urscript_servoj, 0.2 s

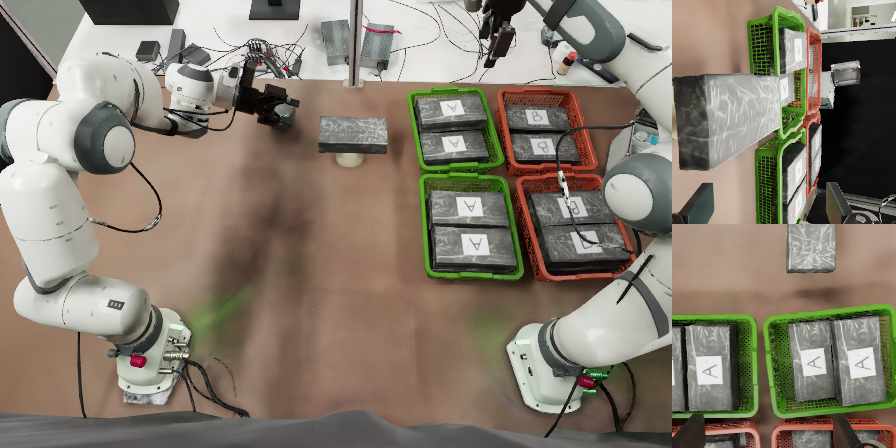R joints 20 16 4 -66 -1 82 -68, 569 -287 493, 0 0 -100, 100 1 0, 88. L joints -8 30 -5 -104 -80 113 39, 614 177 229, -1 -94 -34, 0 -34 94, 79. Camera -171 12 1095, 44 3 -90, 4 -100 -1
servoj([0.3510, 0.2738, 0.0718, -1.1536, -0.0255, 1.4248, -1.1830]) # right
rq_move(0) # right
servoj([-0.1432, 0.5207, -0.0865, -1.8110, -1.3942, 1.9780, 0.6885]) # left
rq_move(26) # left

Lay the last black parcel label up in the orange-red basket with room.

servoj([-0.1323, 0.5898, -0.1022, -1.7898, -1.4551, 1.9631, 0.7601]) # left
rq_move(25) # left
